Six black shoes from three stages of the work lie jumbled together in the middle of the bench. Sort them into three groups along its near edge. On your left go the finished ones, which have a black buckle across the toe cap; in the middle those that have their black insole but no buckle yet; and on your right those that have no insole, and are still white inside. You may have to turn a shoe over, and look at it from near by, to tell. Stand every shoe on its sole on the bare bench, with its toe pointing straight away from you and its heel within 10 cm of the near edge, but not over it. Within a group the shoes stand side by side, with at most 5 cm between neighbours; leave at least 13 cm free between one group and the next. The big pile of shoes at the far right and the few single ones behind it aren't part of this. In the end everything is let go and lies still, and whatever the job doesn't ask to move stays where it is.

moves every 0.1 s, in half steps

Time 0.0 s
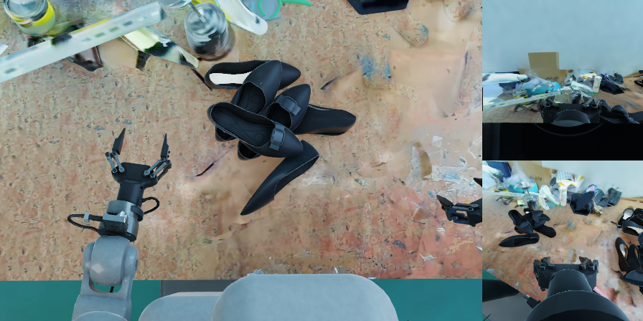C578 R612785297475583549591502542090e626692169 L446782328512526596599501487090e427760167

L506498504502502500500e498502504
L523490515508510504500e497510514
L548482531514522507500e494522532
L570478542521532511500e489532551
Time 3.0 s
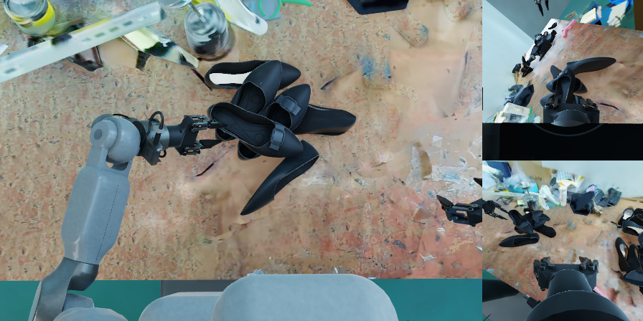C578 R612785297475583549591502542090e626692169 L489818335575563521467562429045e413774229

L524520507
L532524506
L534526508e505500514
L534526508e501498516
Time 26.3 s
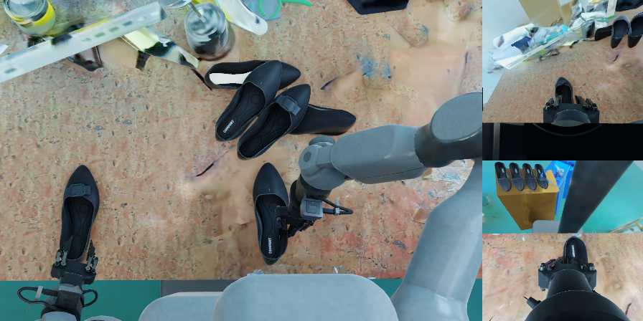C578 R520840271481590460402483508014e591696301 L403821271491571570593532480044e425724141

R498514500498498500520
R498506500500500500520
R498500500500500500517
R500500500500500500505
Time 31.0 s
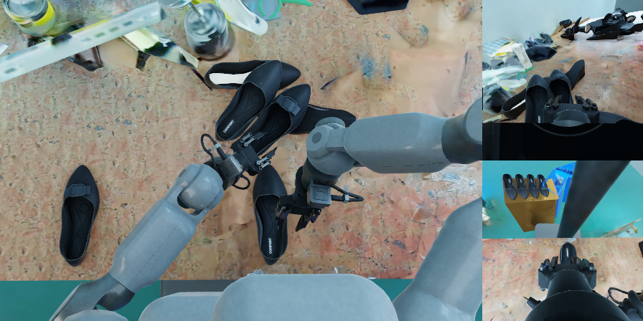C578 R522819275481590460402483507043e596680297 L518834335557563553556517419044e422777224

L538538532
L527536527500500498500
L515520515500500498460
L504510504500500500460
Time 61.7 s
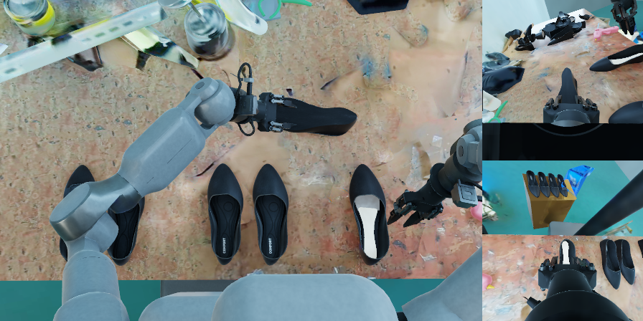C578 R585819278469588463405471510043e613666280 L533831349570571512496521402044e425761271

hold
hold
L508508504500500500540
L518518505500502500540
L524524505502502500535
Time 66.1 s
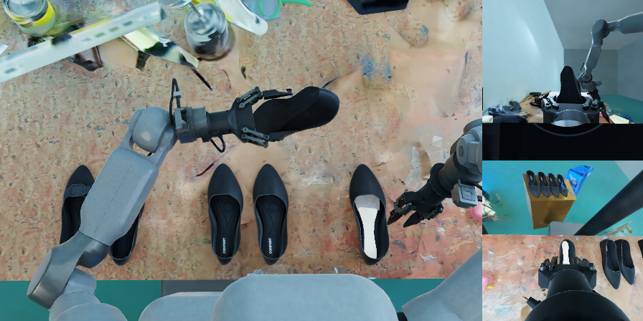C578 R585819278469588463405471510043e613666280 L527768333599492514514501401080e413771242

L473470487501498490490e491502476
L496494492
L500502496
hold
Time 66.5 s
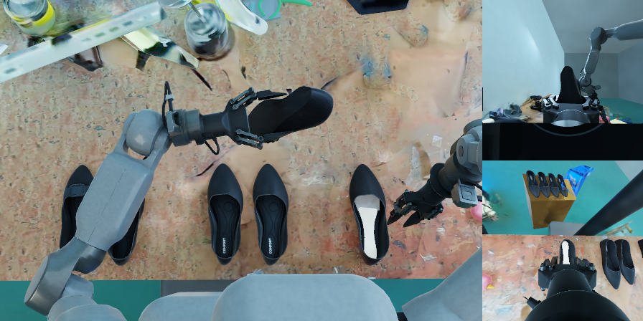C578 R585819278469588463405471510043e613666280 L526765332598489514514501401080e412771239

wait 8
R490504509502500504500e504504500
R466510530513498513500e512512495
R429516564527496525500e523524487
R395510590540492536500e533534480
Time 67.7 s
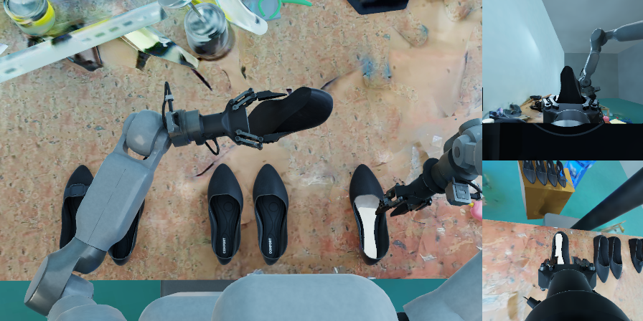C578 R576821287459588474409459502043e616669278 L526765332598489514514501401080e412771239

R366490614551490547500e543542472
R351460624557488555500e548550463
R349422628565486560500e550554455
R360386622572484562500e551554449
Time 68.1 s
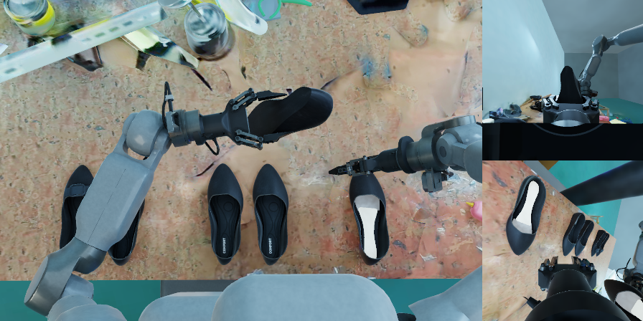C578 R546809311428570503433433468043e625678271 L526765332598489514514501401080e412771239

R385356602574482562500e549552443
R416338577575480558500e547550439
R448338547575480550500e541544438
R475348519570480540500e537538438
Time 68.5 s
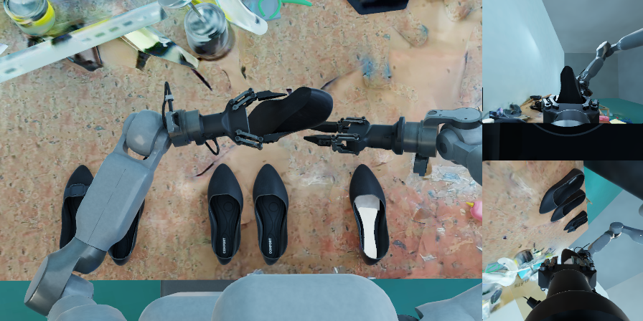C578 R531777322406531516468443424043e633687261 L526765332598489514514501401080e412771239

R498372500562480531500e531530442
R509400489551484523500e523526451
R515432487539488514500e516518461
R513462489524494507500e511510475
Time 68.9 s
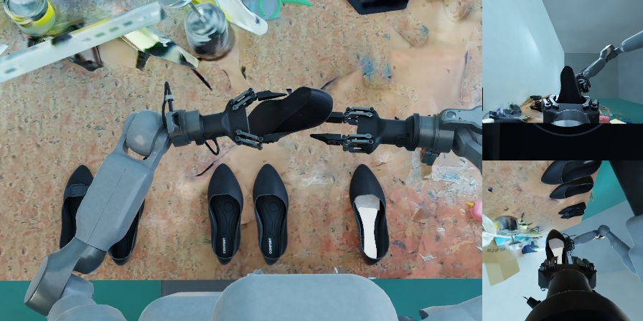C578 R532759319401512512485468406043e637691252 L526765332598489514514501401080e412771239

R508484500510498503500e503504490
R502496502
hold
hold
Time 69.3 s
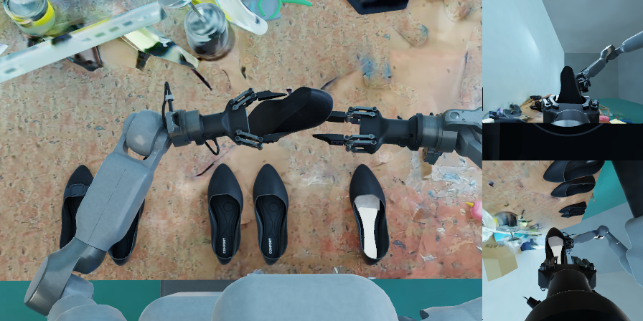C578 R532758319401511511486470406043e637692252 L526765332598489514514501401080e412771239

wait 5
R472506504500502498500e498502506
R420514508500504492500e491506523
R404514501500502492500e490508529
R439502491e493504518
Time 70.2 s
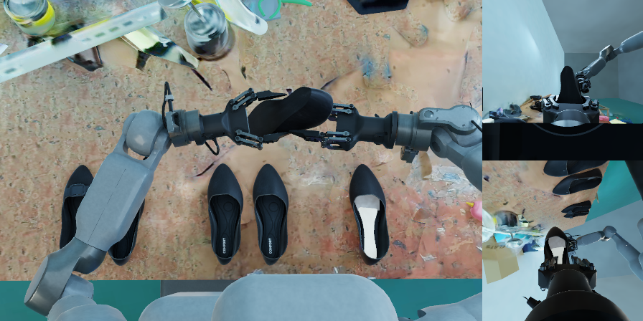C578 R520760321402515514482471406043e636692255 L526765332598489514514501401080e412771239

R482502493
hold
hold
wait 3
R500500500500500500460
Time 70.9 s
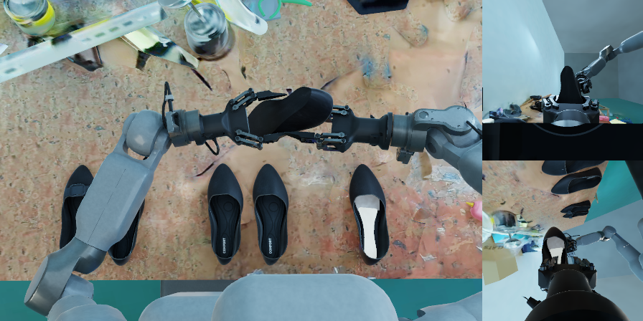C578 R519760321402515513483471406038e636693255 L526765332598489514514501401080e412771239

R500500500500500500460
R500500500500500500468
R500500500500500500487
R502502504500502500495
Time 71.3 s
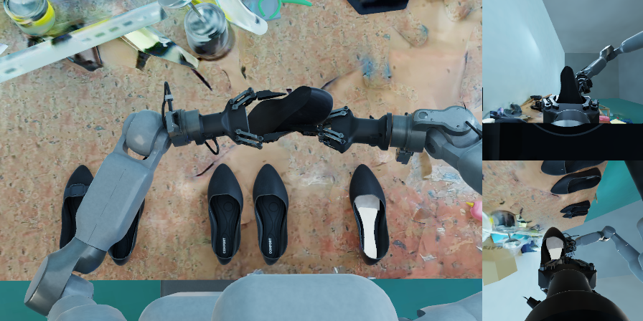C578 R518760320402515513483471406005e636693255 L525765332598489515515501401080e412771239

R502502502500502500495
R502502502500502500495
L502500496502502500514
L502500498502500500511
L502500498500500500509
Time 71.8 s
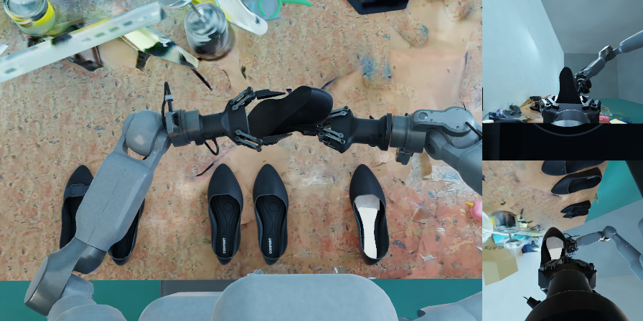C578 R519761320402515514482471406005e636693255 L526765331598489514514502401088e412771239

hold
L500504502
L500504502
L500504504
L500504502
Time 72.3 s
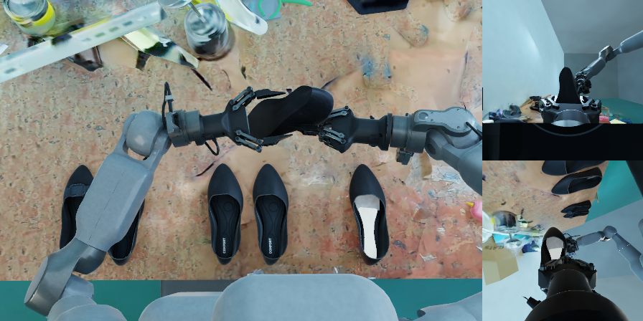C578 R519761321402515514482471406005e636693255 L526765331598489514514501401089e410771238

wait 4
L448512497e467486486
L351522482e411458457
L323524480e399448449
L399514494e444468471
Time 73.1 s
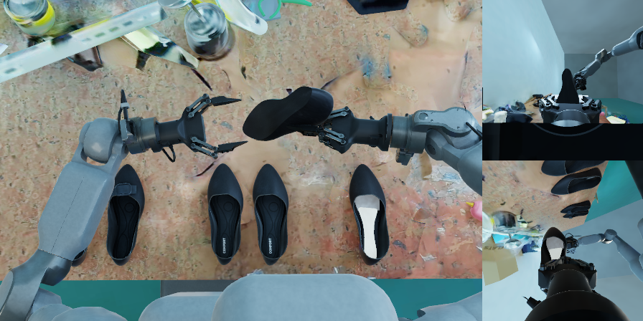C578 R519761320402515514482471406005e636693255 L502768329598489514515501401089e398765232

L480500497
hold
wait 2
R502498502496502500496e502500498
R510496505490510505496e505502486
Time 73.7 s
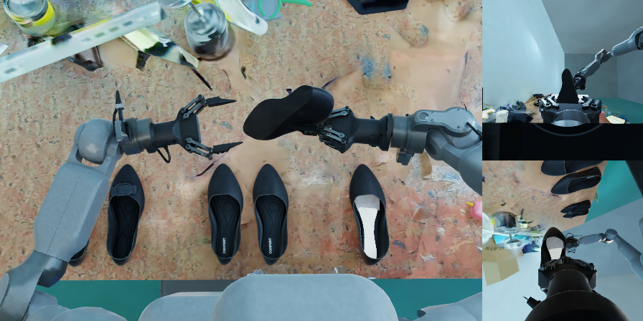C578 R519760321402515515481469407005e636693254 L501768328598489514515501401089e397764232

R523494509481522511496e512506469
R537498510471532518496e517510451
R551504511463540522496e520512435
R565514510453548525496e522514421
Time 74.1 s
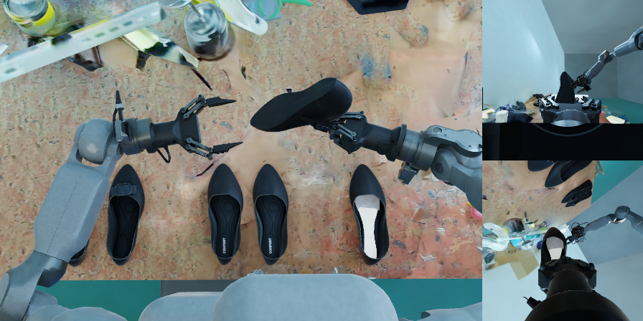C578 R527759326407508537465447423005e639694244 L501768328598489514515501401089e397764232

R578524506446554529496e521512407
R590532497444558533496e518512397
R597546487440560537496e512512391
R598558469436560540496e506508388
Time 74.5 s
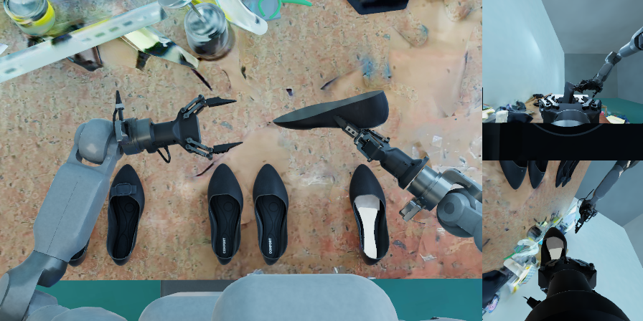C578 R545765328428510569459414470005e642696225 L501768328598489514515501401089e397764232

R594566453436558542496e500504384
R581562441438556543496e492504384
R566556434442552543496e486500391
R550554425448546545496e480498399
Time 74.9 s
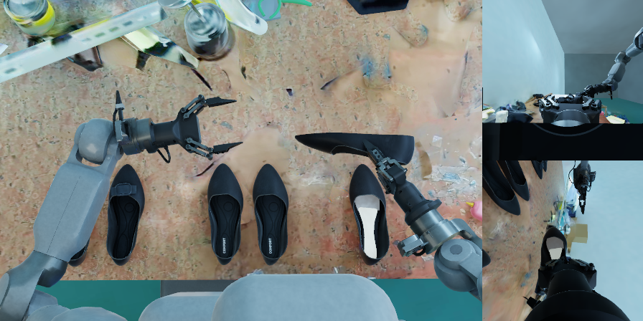C578 R562778319454526585486404522005e641697204 L501768328598489514515501401089e397764232

R536550424454542543496e477496409
R522540431460536538496e478496421
R509524441470528532496e478494435
R503518454477520525496e481494451
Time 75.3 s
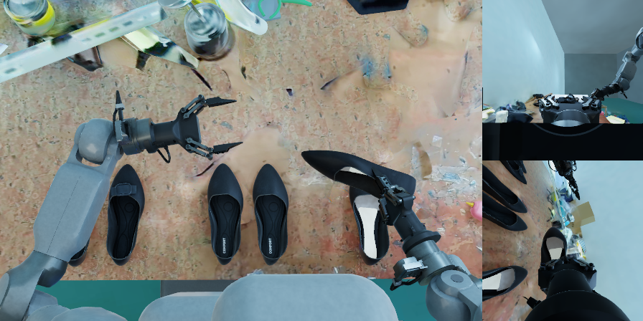C578 R568787307466539586517413546005e637696190 L501768328598489514515501401089e397764232

R498508472487512515496e488498471
R497500488496504506496e495500488
R494498496
R496498498
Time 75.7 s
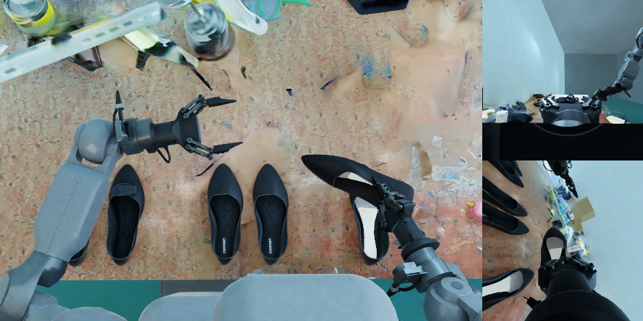C578 R568788305467541585522416549005e636696187 L501768328598489514515501401089e397764232

R496498500
R496496500
R496496500
R496496500
R496496500
R496496500
R496498500
hold
R502502500498502500496e500500500
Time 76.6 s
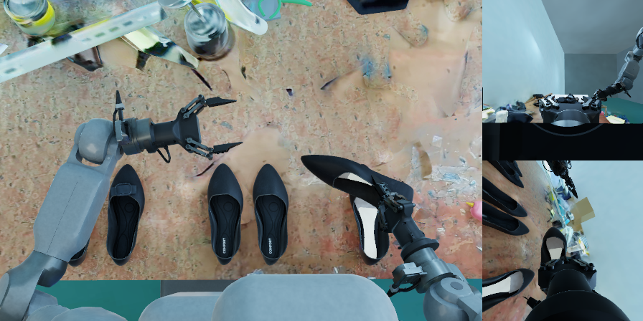C578 R568788305467541585523416549005e636696187 L501768328598489514515501401089e397764232

R516510503496506502496e498502496
R536522504490514503496e495504490
R558536503486520505496e493506486
R572546500482526507496e491508482
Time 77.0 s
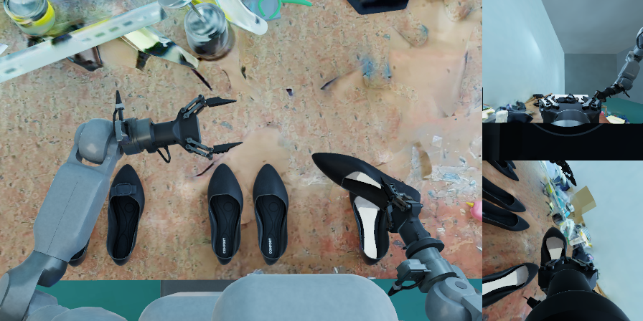C578 R577793305475547585531421553005e635696185 L501768328598489514515501401089e397764232

R586552497478530509496e489510479
R594558491477534513496e487512475
R599560485477540515496e486514473
R599564475475542519496e484518471
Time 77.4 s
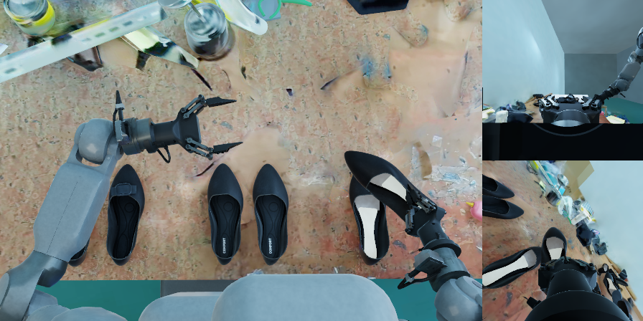C578 R596806302491560580553435555005e633699181 L501768328598489514515501401089e397764232

R590566465475542523496e482518469
R586564461475544527496e480520469
R574560460476546531496e480522469
R562556459480546533496e478524469
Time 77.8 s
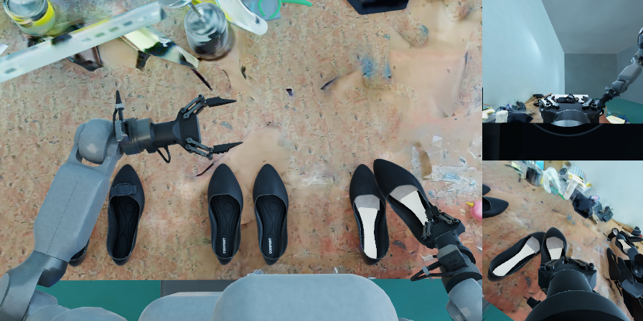C578 R612821293500573568580459544005e629702175 L501768328598489514515501401089e397764232

R548548459482544537496e478524469
R534544460484544539496e476524471
R524536469488542539496e478524473
R513528477492538540496e479524475
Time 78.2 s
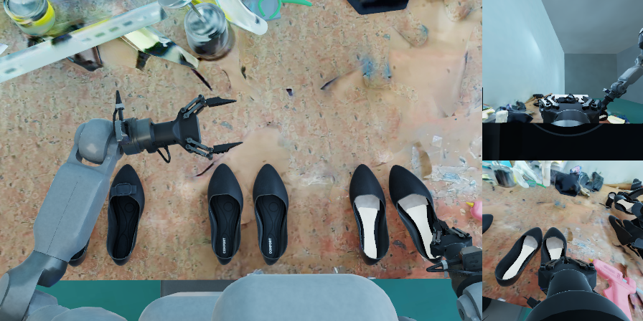C578 R617830284497580560597489519005e625706170 L501768328598489514515501401089e397764232

R507520484496536538496e479524477
R506512492498534534496e479522479
R500508496500530532496e481520483
R500502500502524530496e485518487
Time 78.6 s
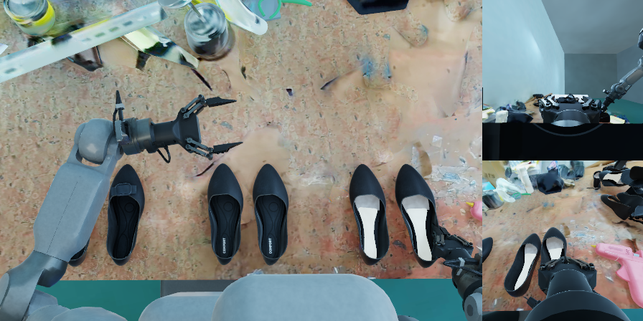C578 R617834281490580560599514497005e621710166 L501768328598489514515501401089e397764232

R500500502501520524496e487514489
R502498504503514516496e490512493
R498498506503508510496e494508494
R500498504502504504496e498504498
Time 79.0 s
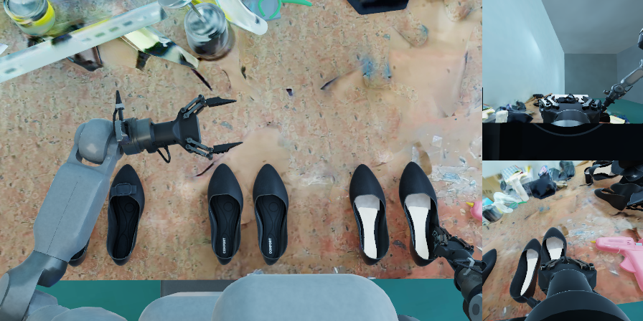C578 R617834281488578561596524489005e620712165 L501768328598489514515501401089e397764232

R500498504
hold
hold
hold
R498512502
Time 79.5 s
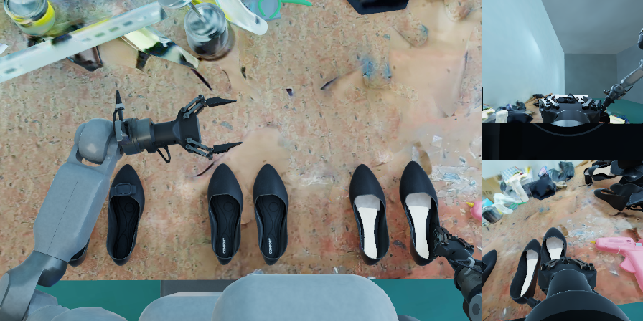C578 R617834281488578562596524488005e620712165 L501768328598489514515501401089e397764232

R498524502
R496530502
R498530504
R498520504
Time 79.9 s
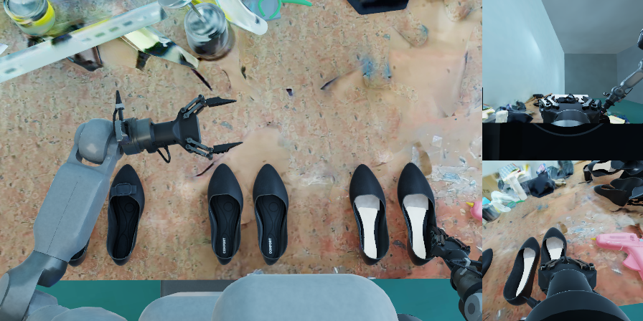C578 R617840281488578562596524488005e620716166 L501768328598489514515501401089e397764232

R498522504500498502496
R496524504
R500526504
R498514504500498500520
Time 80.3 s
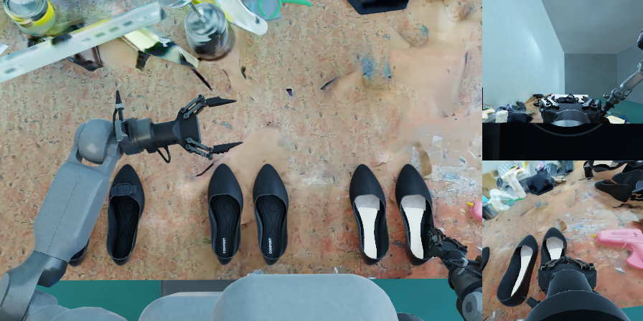C578 R617844281487578562596525488006e621719168 L501768328598489514515501401089e397764232

R498504504500498500520
R496500502502498500516
R498500500500498500505
hold
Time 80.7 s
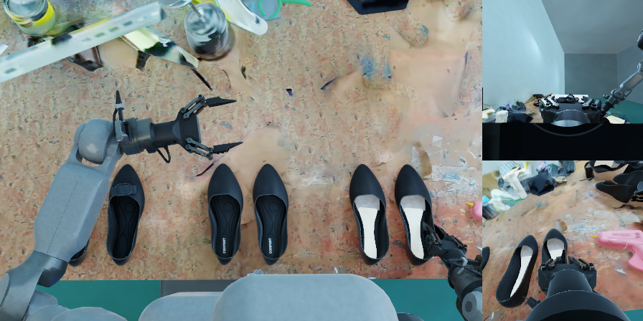C578 R617844282487577562596525489023e621719168 L501768328598489514515501401089e397764232

hold
hold
R501468488500500500540
R503436480500500500540
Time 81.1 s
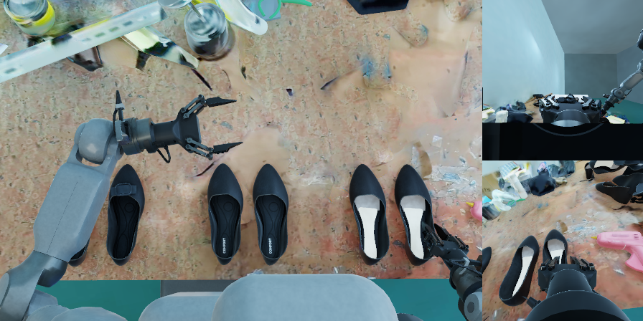C578 R617840281487577562596525490044e620716167 L501768328598489514515501401089e397764232

R504412472500500500540
R506404468500500500536
R506396468500500500524
R508394467498502498513
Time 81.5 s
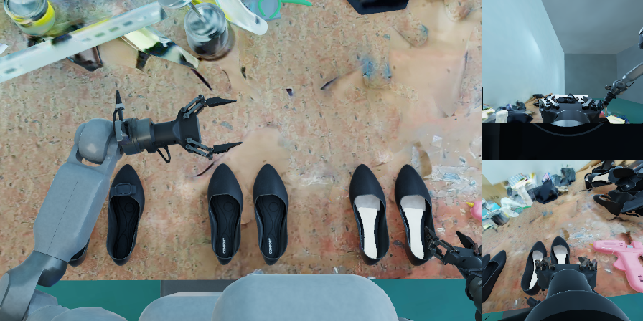C578 R618821276486577562596526490087e617702159 L501768328598489514515501401089e397764232

R507434480
R503476490
R500500494
hold
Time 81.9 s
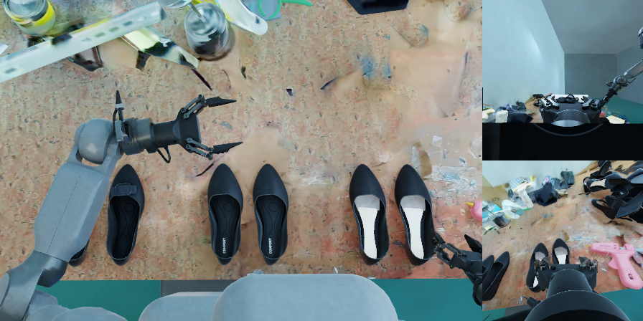C578 R619816274487578562596525489088e614697156 L501768328598489514515501401089e397764232

hold
hold
hold
hold
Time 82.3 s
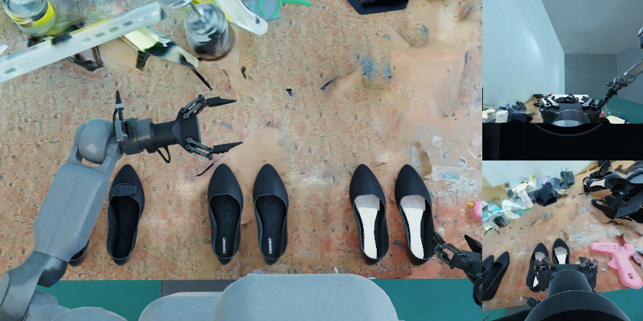C578 R619816274487578562596525489088e614696156 L501768328598489514515501401089e397764232

hold
hold
hold
hold
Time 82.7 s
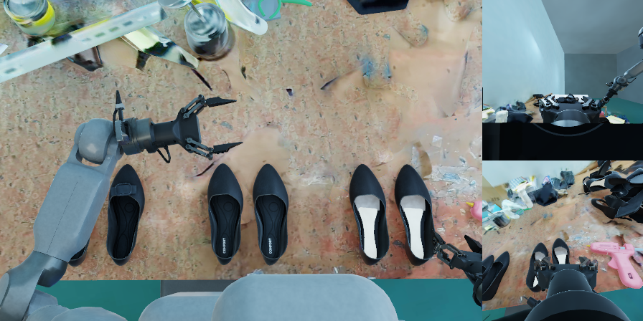C578 R619816274487578562596525489088e614696156 L501768328598489514515501401089e397764232

hold
hold
hold
hold
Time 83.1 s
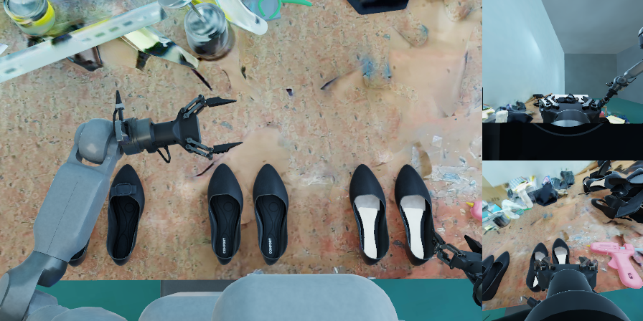C578 R619816274487578562596525489088e614696156 L501768328598489514515501401089e397764232

done
